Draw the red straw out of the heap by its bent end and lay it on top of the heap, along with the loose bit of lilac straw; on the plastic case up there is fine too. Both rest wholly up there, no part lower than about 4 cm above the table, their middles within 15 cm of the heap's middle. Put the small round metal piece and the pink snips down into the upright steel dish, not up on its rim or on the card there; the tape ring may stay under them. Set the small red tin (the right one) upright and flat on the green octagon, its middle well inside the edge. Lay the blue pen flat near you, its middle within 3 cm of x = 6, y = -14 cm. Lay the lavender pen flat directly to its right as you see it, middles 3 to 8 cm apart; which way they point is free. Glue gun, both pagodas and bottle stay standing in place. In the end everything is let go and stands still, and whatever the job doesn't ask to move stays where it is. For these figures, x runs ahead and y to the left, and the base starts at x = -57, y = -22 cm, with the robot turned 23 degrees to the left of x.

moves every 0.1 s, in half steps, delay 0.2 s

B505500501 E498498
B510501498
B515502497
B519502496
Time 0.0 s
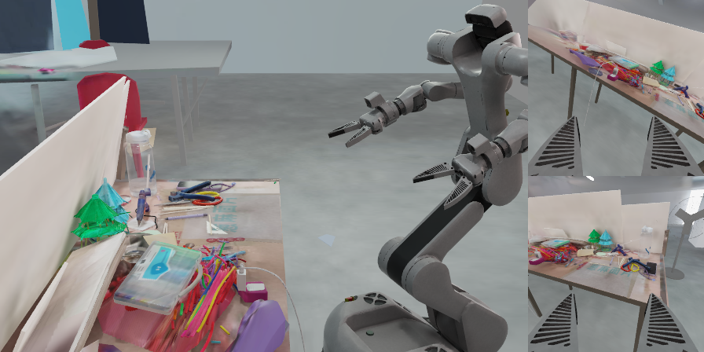C520 R567662780414534463461502592119e724618821 L616667661416540464452472583119e761618735 E500530

B521503496
B522503496
B522504495
B522504495
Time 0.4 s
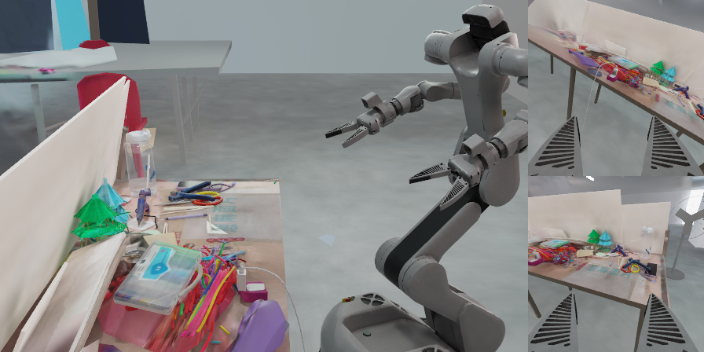C520 R563662778414535463461502592119e721618819 L612667660416540465452472583119e758618733 E500530

B522504495
B522504495
B523504495
B523504495
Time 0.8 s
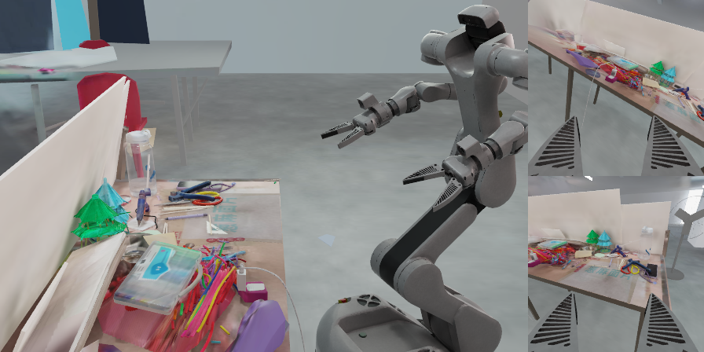C520 R559662776413535464462502592119e717618816 L607667658415540465453472584119e753618730 E500530

B523504495
B523504495
B522504495
B522504495
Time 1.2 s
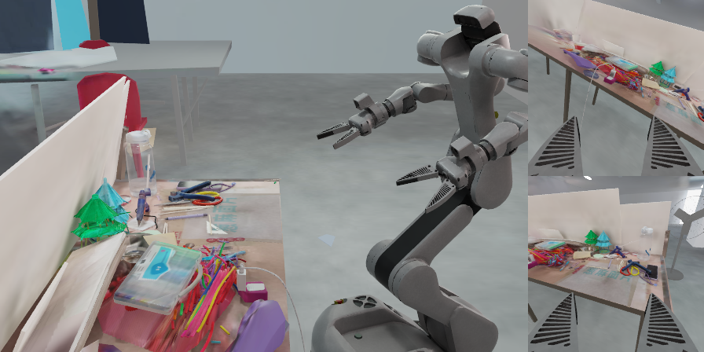C520 R555662775413535465463502593119e713618813 L601667655415540466453472584119e749618726 E500530

B522504495
B522504496
B522504496
B522504495
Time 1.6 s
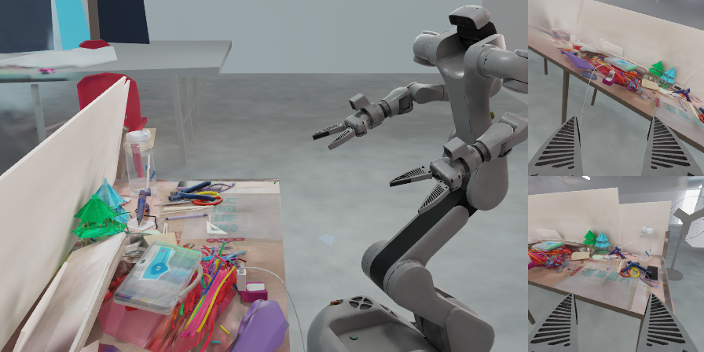C520 R551662773413535465464502593119e709618810 L596667653415540467454472584119e744618723 E500530

B522504495
B522504495
B523504495
B523504495
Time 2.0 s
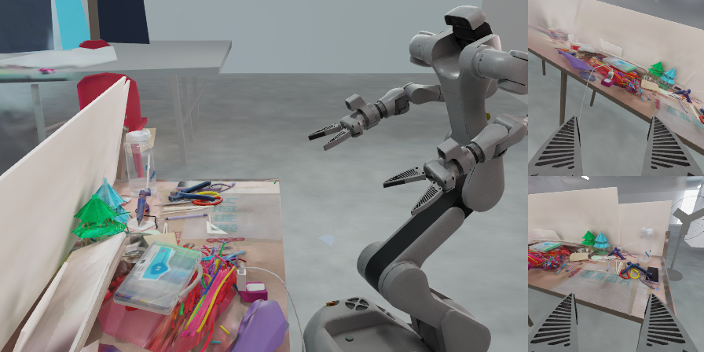C520 R546662771412535466465502593119e706618807 L591667651414540468455472585119e739618720 E500530

B523504495
B522504495
B522504495
B522504495
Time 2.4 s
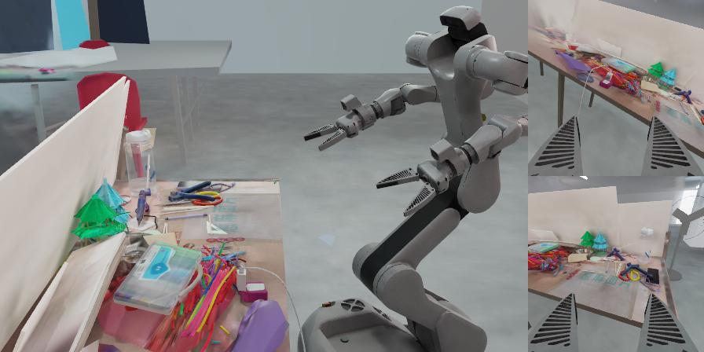C520 R542662770412535467465502594119e702618804 L586667649414540469456472585119e735618716 E500530

B522504495
B522504496
B522504495
B522504495
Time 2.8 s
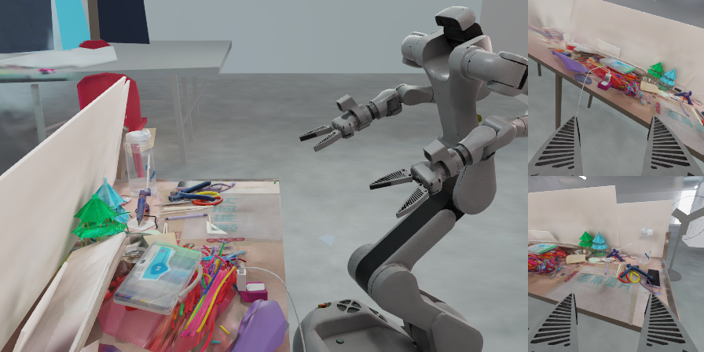C520 R538662768412535468466502594119e698618801 L580667648414540469457472586119e730618713 E500530

B522505495
B523505495
B523505495
B523504495
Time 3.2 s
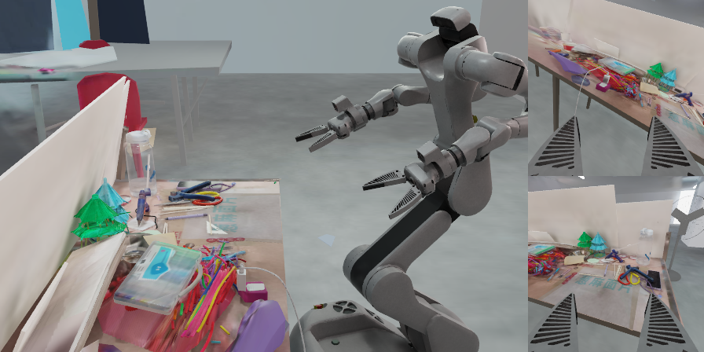C520 R534662767412535469467502594119e694618798 L575667646413540470457472586119e725618710 E500530

B523504495
B522504496
B522504496
B522504495
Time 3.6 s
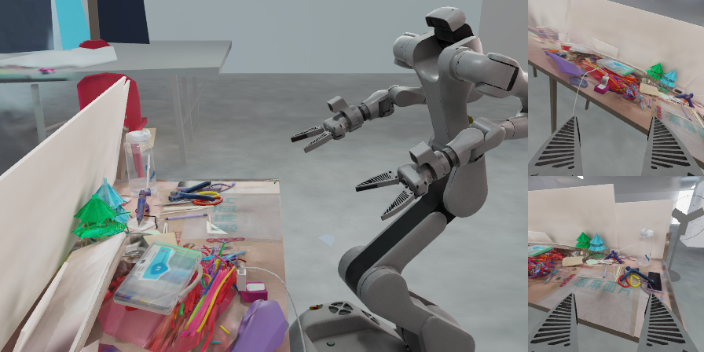C520 R530662765411535469468502595119e690618795 L570667644413540471458472586119e721618706 E500530

B522504495
B522504495
B522504495
B522504495
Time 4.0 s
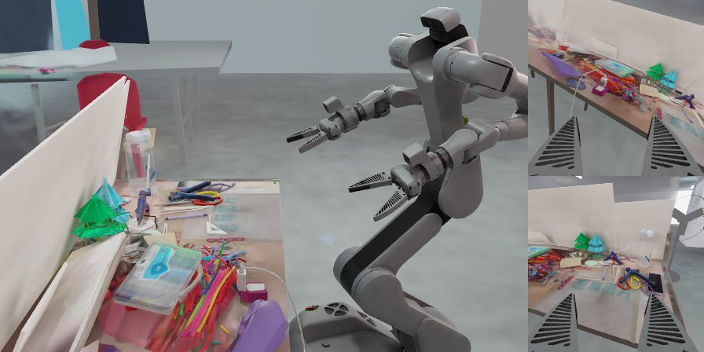C520 R525662764411535470469502595119e686618792 L564667642413540472459472587119e716618703 E500530

B522504495
B522504495
B522504495
B522505495
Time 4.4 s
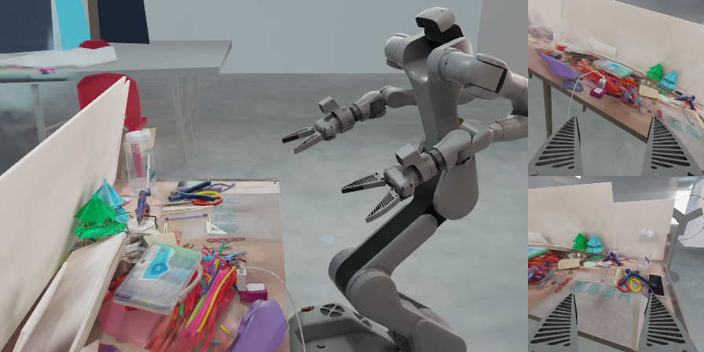C520 R521662763411535471470502595119e682618789 L559667640413540473460472587119e711618700 E500530

B522505495
B522505496
B523504496
B523504495
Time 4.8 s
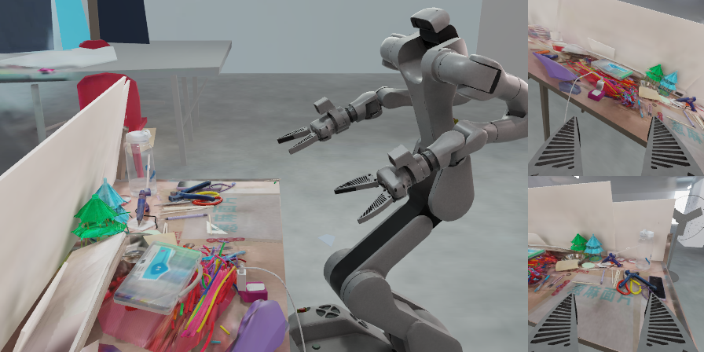C520 R517662761410535472471502596119e678618786 L554667638412540474461472588119e706618697 E500530

B523504495
B522504495
B522504495
B522504495
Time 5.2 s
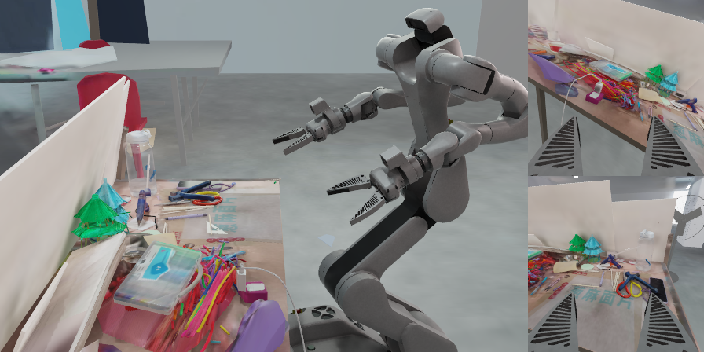C520 R513662760410535473472502596119e674618783 L548667637412540474461472588119e701618694 E500530

B522504495
B522504495
B522504495
B522504495
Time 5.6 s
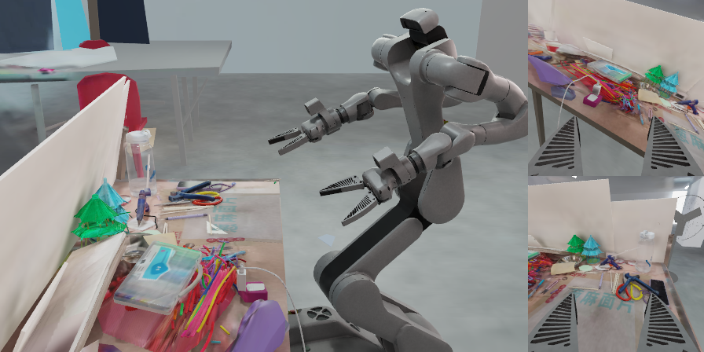C520 R508662759410535474473502596119e670618780 L543667635412540475462472588119e697618691 E500530

B522504495
B522504495
B522504495
B523504496
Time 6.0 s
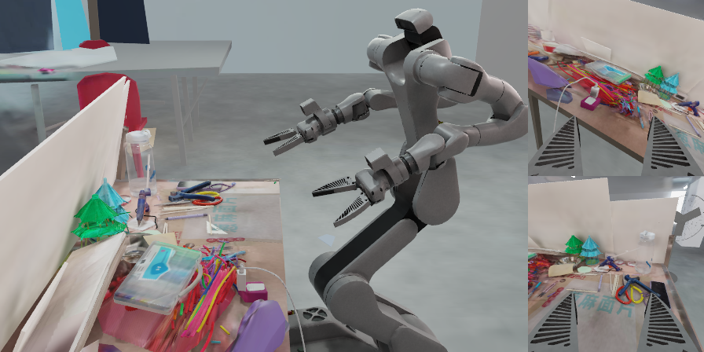C520 R504662757410535475473502596119e666618778 L538667634412540476463472589119e692618688 E500530

B523504495
B523503495
B522503495
B522503495
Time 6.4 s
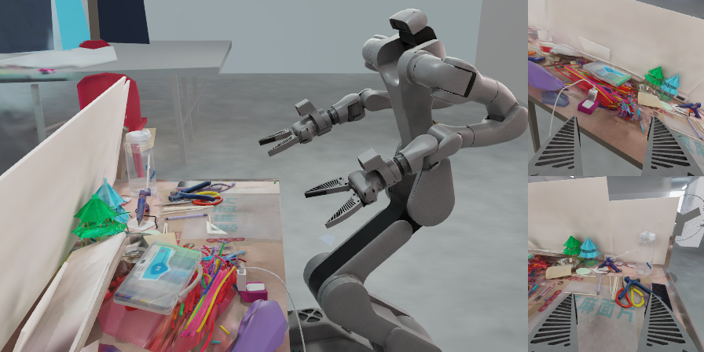C520 R500662756409535475474502597119e662618775 L532667632412540477464472589119e687618685 E500530

B522503495
B522503496
B522503495
B523503495
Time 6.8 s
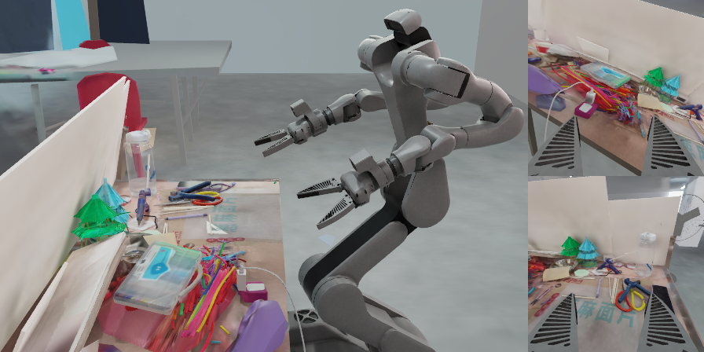C520 R496662755409535476475502597119e658618772 L527667630411540478465472589119e682618682 E500530

B523502495
B523502495
B523502496
B522502495
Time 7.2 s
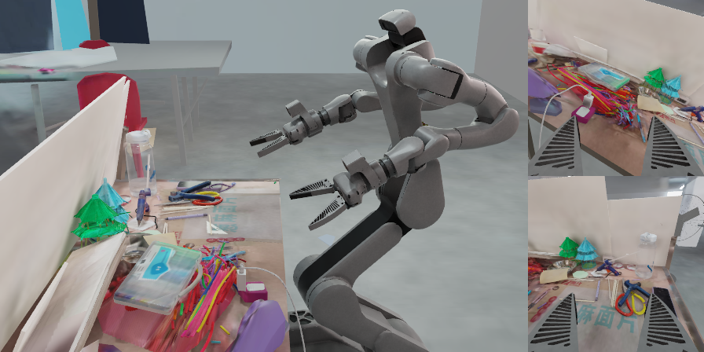C520 R491662753409535477476502597119e654618769 L521667629411540478466472590119e677618679 E500530

B522502495
B522502495
B523501495
B523501495
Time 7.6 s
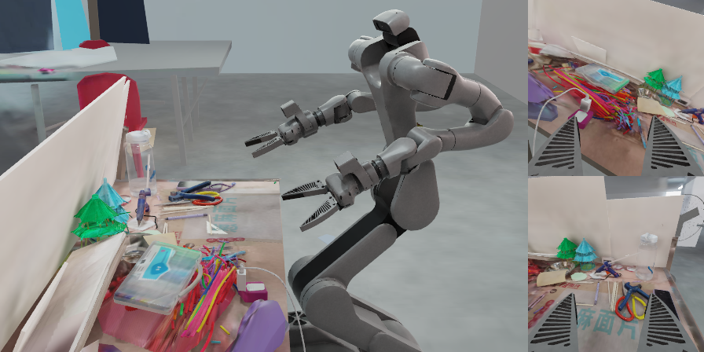C520 R487662752409535478477502597119e650618767 L516667627411540479466472590119e672618676 E500530

B523501495
B523501495
B523501495
B523501496
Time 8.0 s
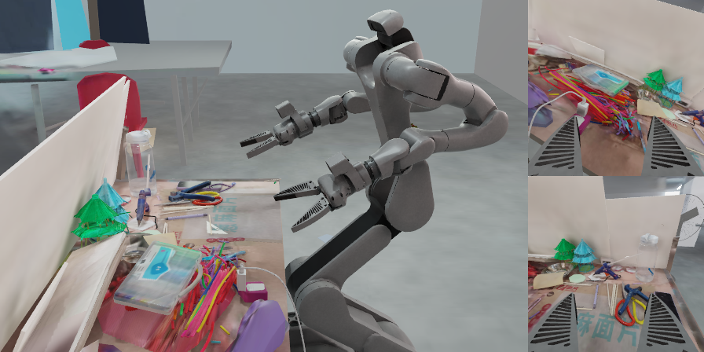C520 R483662751409535479478502598119e645618764 L510667626411540480467472590119e667618673 E500530

B522502495
B522502495
B522502495
B523501495
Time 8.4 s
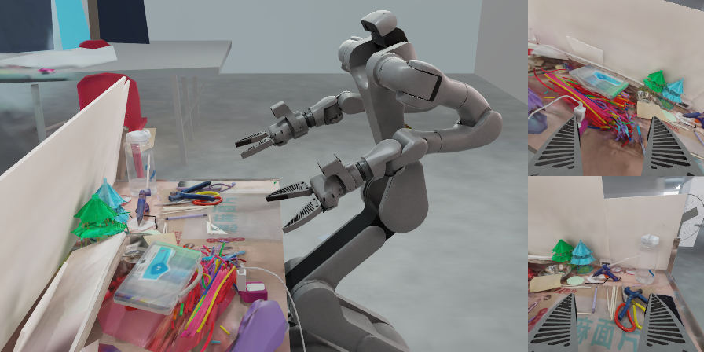C520 R479662750408535480479502598119e641618762 L505667625411540481468472591119e662618670 E500530

B523501495
B523501495
B523501495
B523501495
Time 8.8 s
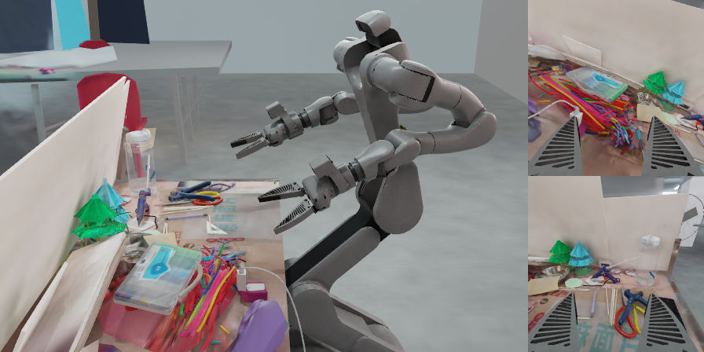C520 R474662749408535480480502598119e637618759 L499667624410540482469472591119e657618668 E500530

B523502496
B523502495
B522502495
B522502495
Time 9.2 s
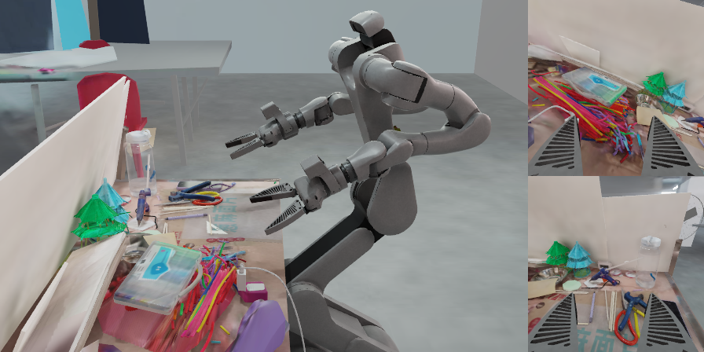C520 R470662748408535481481502598119e633618757 L494667622410540483470472591119e651618665 E500530

B522501495
B523501495
B523501495
B523501495
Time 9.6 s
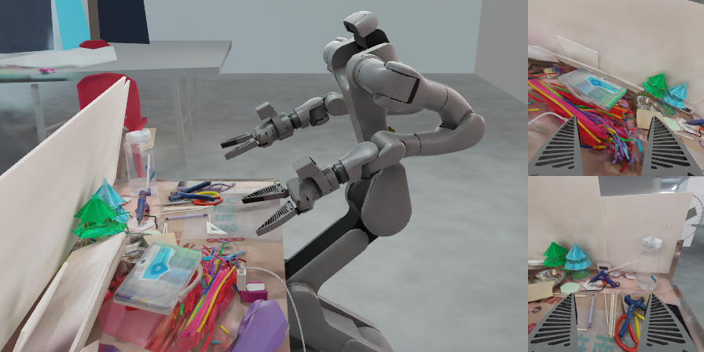C520 R466662747408535482482502598119e629618754 L488667621410540483471472591119e646618662 E500530

B523502496
B523502496
B523502495
B523501495
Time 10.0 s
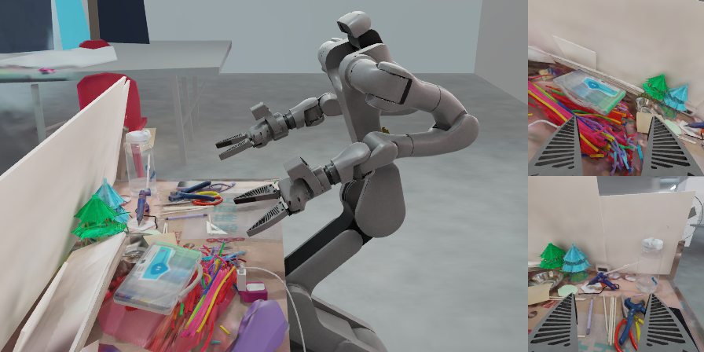C520 R461662747408535483482502598119e624618752 L483667620410540484471472592119e641618660 E500530

B523501495
B522501495
B522501495
B522502495
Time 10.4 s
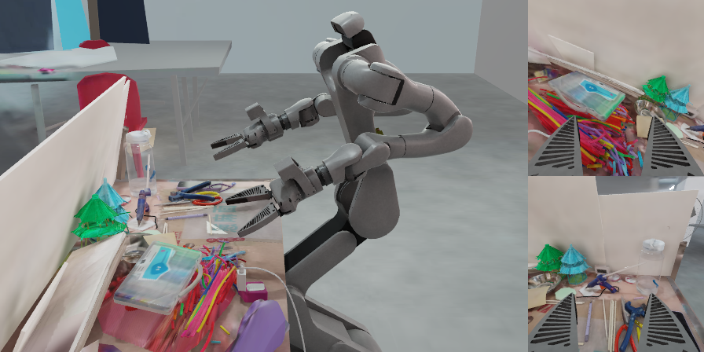C520 R457662746408535484483502599119e620618749 L477667619410540485472472592119e636618657 E500530

B522502495
B523502495
B523502496
B523501495
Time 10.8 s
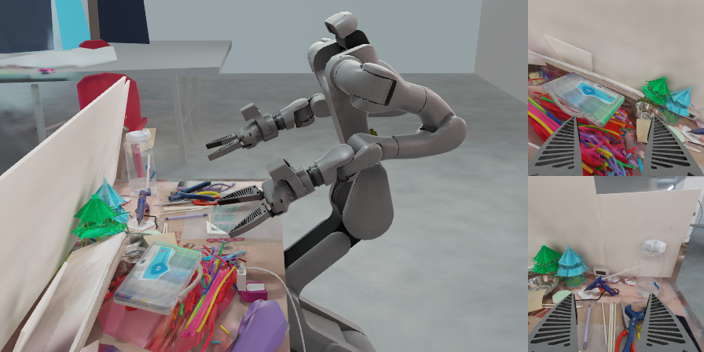C520 R452662745407535485484502599119e616618747 L472667618410540486473472592119e631618655 E500530

B523501495
B523501495
B518501497
B513501498
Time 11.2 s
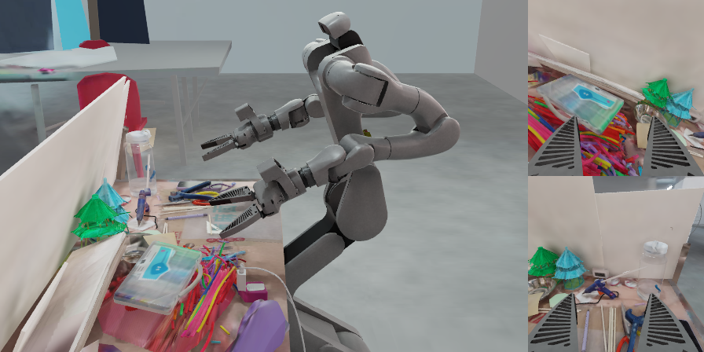C520 R448662744407535486485502599119e611618745 L466667618409540487474472592119e626618653 E500530

B508500499
hold
hold
hold
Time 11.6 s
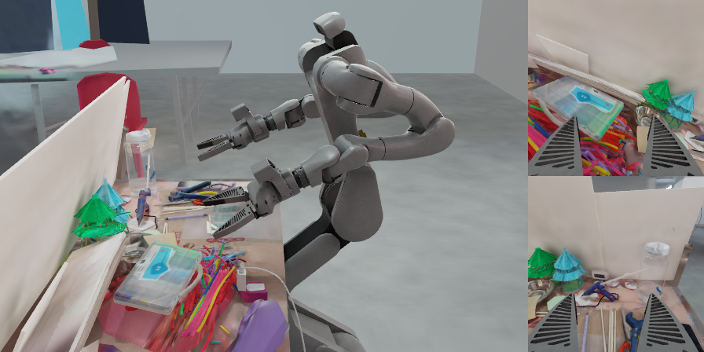C520 R446662744407535486486502599119e609618744 L463667617409540487474472593119e623619651 E500530

hold
R498500500500500500460 L484506510497506495460
R496500499500498498460 L469512518493514491460
R469510494507490491460 L450512523489522488460e450592406
R441516488512482484460 L440512528488524486460e422610390
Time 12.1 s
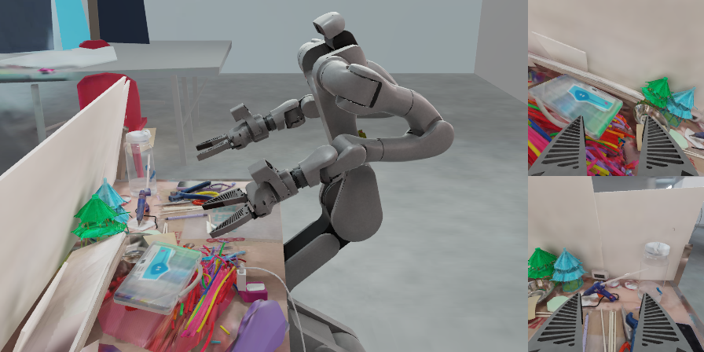C520 R445662744408535486485501599075e605623746 L461670619411544490477475594076e619624646 E500530

R441506486510484487460 L446506529489522490469
R436500483510482489478 L448504529489522490492
R430508482512478486493e313620581 L449512531488524486500
R439502488512484489500 L457508522489520490500
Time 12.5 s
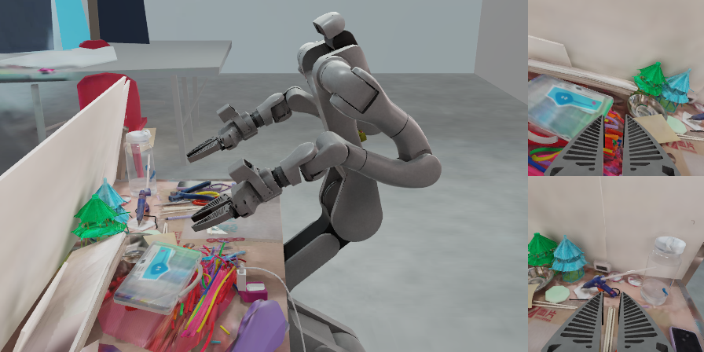C520 R436667742415548479474496597023e586643754 L452674624415552500490483598034e605641630 E500530

R443504490514482488500 L461508521487522490500
R445516486514476486500 L465518532486528484500
R460506499512486486500 L476510515489518488500e433474356
R471508504517488482500e363428673 L484516512486520484500e424446336
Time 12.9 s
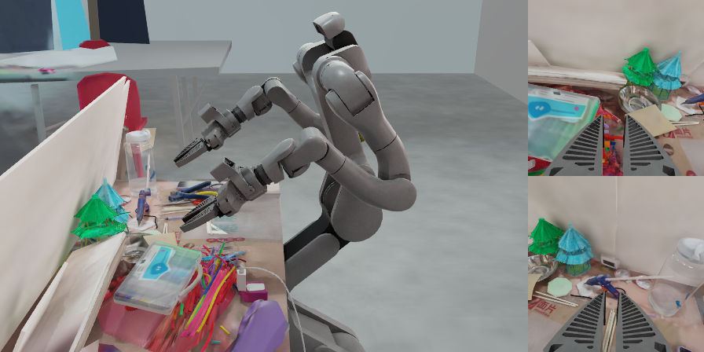C520 R426670738424557470459493591020e559654770 L446677631420559509504490599035e588649614 E500530

R476516499520482474500e346400669 L485522518481528479500e396430328
R479520503526474469500e328376664 L487524518477534477500e376414334
R481516509531470468500e325358645 L490526517475536474500e367404354
R486514516533470468500e337348615 L491522509475534476500e368400385
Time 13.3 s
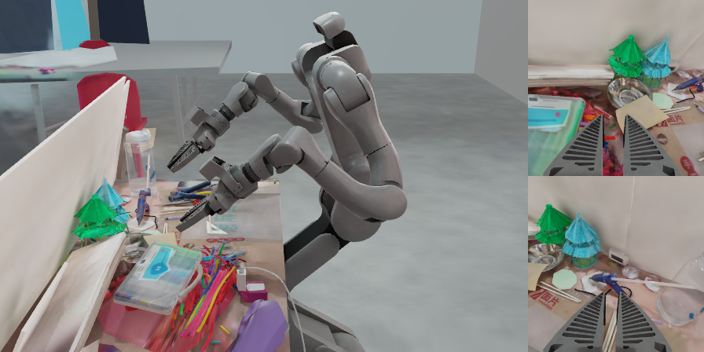C520 R424674734434567466449492586020e538645791 L445681637429568518519495598035e573641591 E500530

R482506526530472474500e364352580 L486514500476530483500
R479498519525476481500 L486512510482528485500
R488498502519478482500 L486512514482528483500e389402455
R484490502518478484500e403416499 L486510516482528483500e384402466
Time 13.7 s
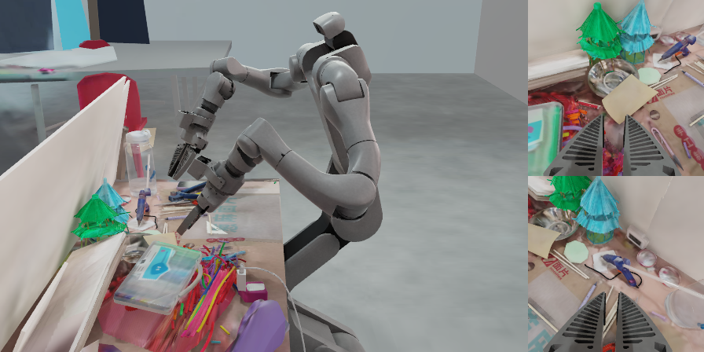C520 R427682734459586468430493571020e512623807 L447688642446581523542502591035e549625573 E500530

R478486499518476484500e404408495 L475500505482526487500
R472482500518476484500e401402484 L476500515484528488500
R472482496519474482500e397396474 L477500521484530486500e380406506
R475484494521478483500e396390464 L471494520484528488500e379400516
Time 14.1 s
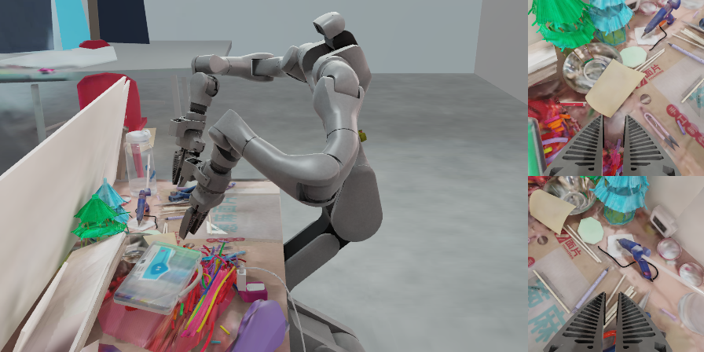C520 R430687732478594473419498559020e497610807 L450695648465591523561504579035e527609570 E500530

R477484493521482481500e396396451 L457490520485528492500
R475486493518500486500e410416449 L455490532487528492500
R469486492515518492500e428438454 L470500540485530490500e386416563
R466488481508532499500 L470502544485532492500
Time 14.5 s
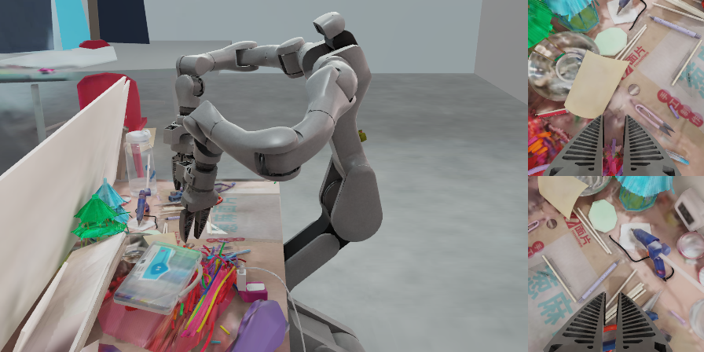C520 R434691731495598481415505553020e484600802 L451700652483597519577501564035e504594576 E500530

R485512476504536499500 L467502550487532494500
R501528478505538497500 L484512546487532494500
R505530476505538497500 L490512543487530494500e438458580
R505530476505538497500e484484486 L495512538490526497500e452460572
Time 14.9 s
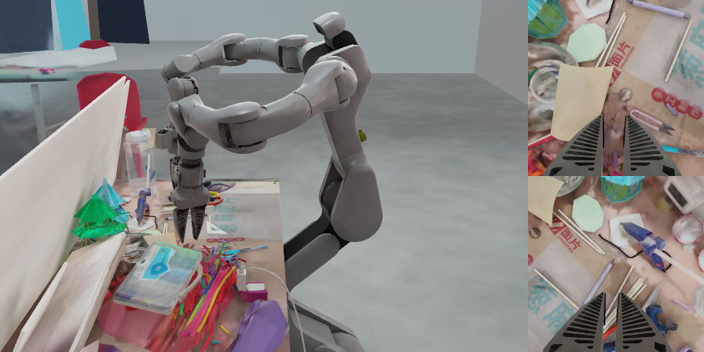C520 R432693728494599488430505572020e476594796 L448703659493599511589501546035e487583589 E500530

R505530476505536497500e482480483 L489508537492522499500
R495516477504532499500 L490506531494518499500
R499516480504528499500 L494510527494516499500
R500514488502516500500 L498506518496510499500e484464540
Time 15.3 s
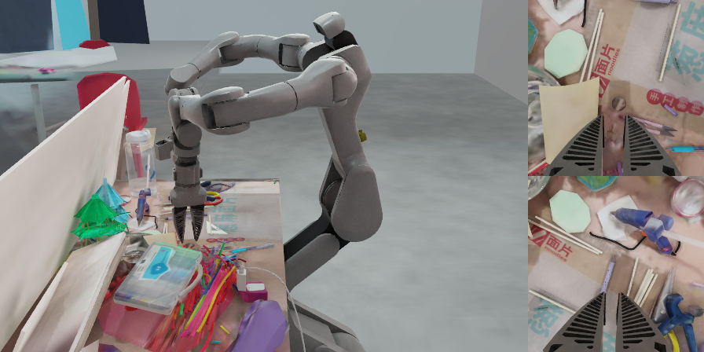C520 R434699724496600493450504587020e474592794 L448706664497600505595501531035e479577601 E500530

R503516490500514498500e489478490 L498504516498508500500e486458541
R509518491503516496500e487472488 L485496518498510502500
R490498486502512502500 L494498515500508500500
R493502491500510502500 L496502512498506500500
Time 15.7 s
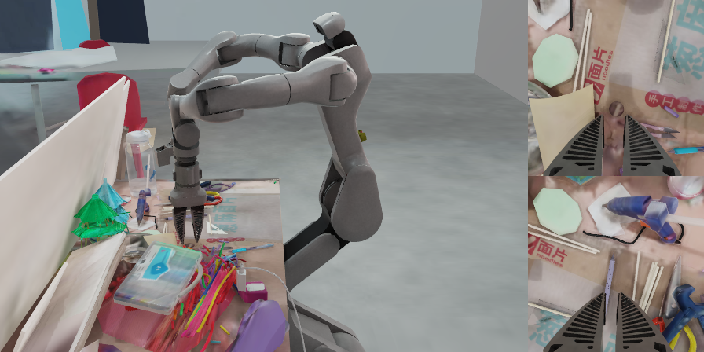C520 R436703723497600495461503592020e472591792 L448708666498600502597501525035e476573609 E500530

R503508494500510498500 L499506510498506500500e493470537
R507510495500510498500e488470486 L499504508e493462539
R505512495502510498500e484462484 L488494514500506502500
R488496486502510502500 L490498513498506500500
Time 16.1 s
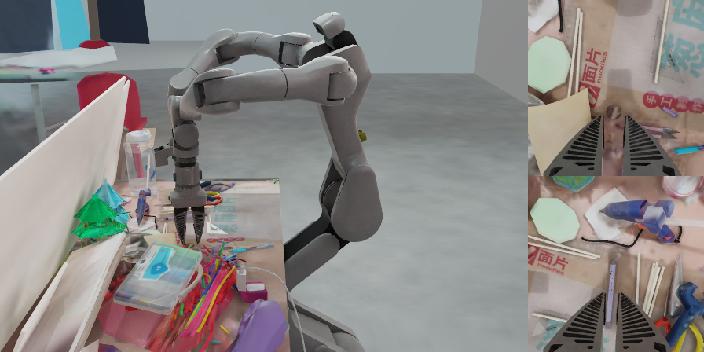C520 R438705722499600496467503594020e471588790 L448709667500600501598500521035e474569614 E500530

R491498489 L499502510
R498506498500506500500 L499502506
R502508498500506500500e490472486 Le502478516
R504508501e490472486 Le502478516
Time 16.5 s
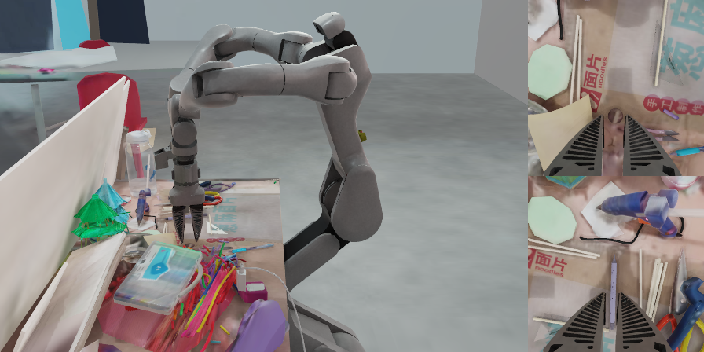C520 R436705720497600497471502596020e469584788 L448709668500600500598500519035e474566618 E500530

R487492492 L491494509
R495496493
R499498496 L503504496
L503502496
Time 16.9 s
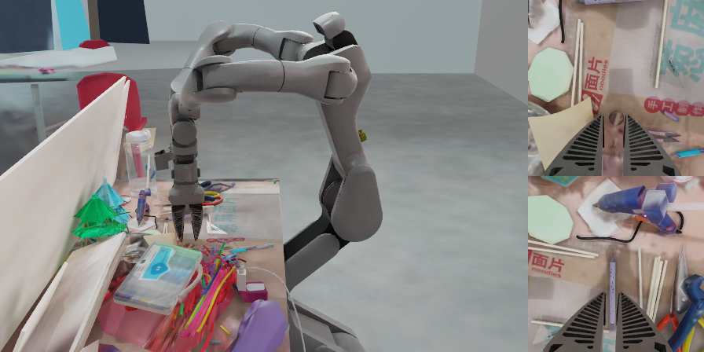C520 R437706721497600497473502596020e468582787 L447709669499600500598501519035e474564620 E500530

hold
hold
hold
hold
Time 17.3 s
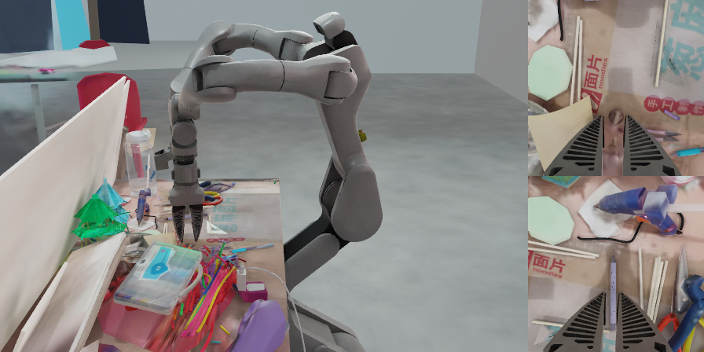C520 R437706720497600497473502596020e468581787 L447709668500600500598500519035e474564620 E500530

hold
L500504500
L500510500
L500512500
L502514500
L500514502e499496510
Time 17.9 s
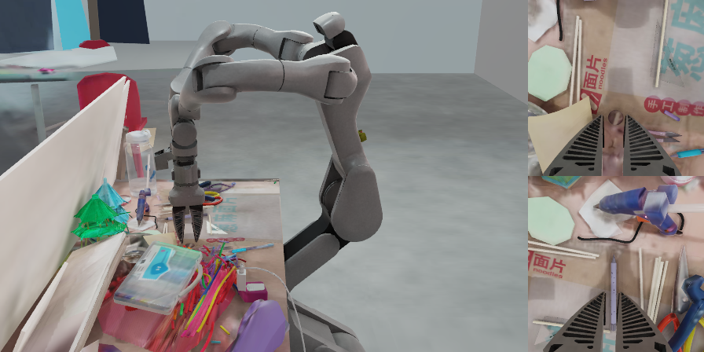C520 R437706720497600497473502596020e468581787 L448710669500600500598500519035e473565621 E500530

L500512500e498494512
L495504503
L496502501
L498504500
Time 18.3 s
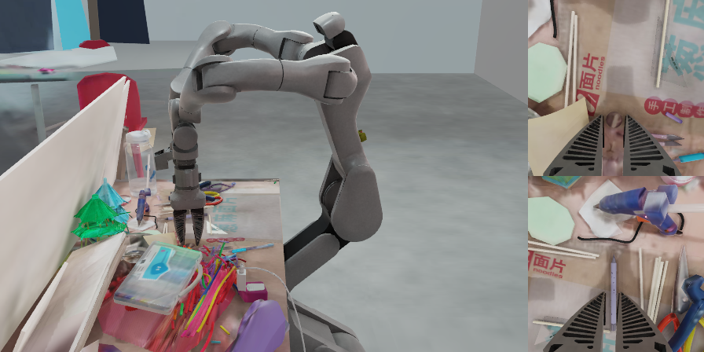C520 R437706720497600497473502596020e468581787 L448712669500600500598500519035e473565622 E500530

L500504500
L500506500
L500506500
L500506498
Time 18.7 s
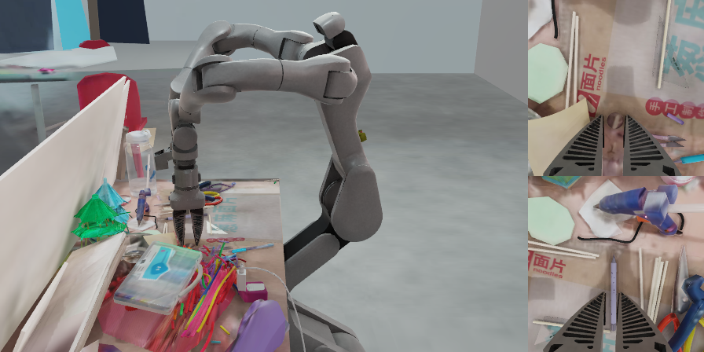C520 R437706720497600497473502596020e468581787 L448713669500600500598500519035e473565623 E500530

L500500500
hold
L500498500
L500496498
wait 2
L500500500
L502502500
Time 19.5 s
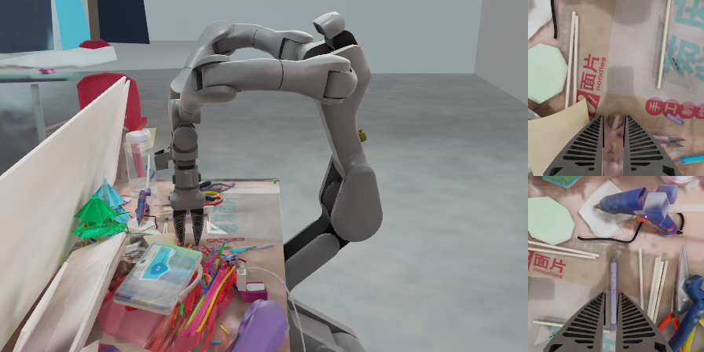C520 R437706720497600497473502596020e468581787 L447712669499600500598501519035e473565623 E500530

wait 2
L502502500500500500465
L502502500500500500465
L502500498500500500476
L502500498500500498476
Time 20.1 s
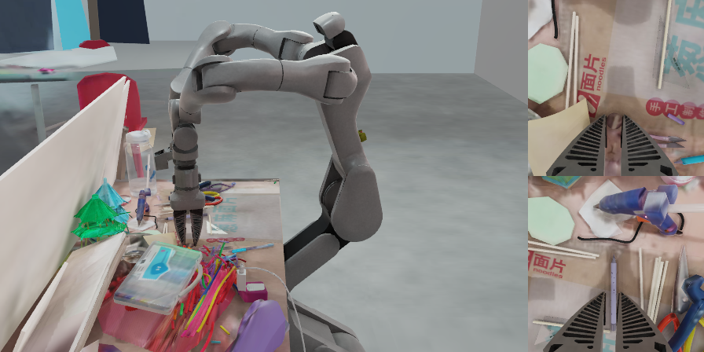C520 R437706720497600497473502596020e468581787 L447713669499600500598501519025e473565623 E500530

L500500500500500500476
L496466497
L496432497
L494444497
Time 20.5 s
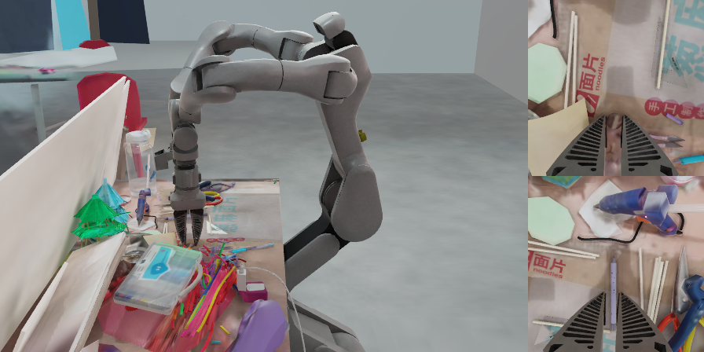C520 R437706720497600497473502596020e468581787 L448711669500600500598500519025e473564622 E500530

L495478495
L500496498
hold
hold
